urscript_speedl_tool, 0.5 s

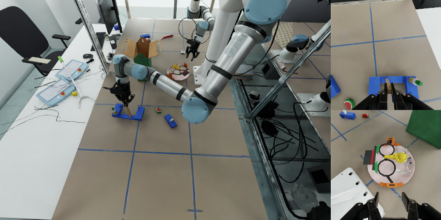R 242 874 1205, -29 91 -28, -68 1 73, 61. L -260 787 582, -6 95 -31, -98 0 18, 13. Camera 996, 1 83 57, 100 -1 0

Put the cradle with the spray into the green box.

speedl(in_tool([0.000, 0.000, 0.000, 0.00, 0.00, 0.00]), a=5) # right
rq_move(79) # right
speedl(in_tool([0.012, 0.000, -0.036, 0.00, 0.00, 0.00]), a=5) # left
rq_move(255) # left
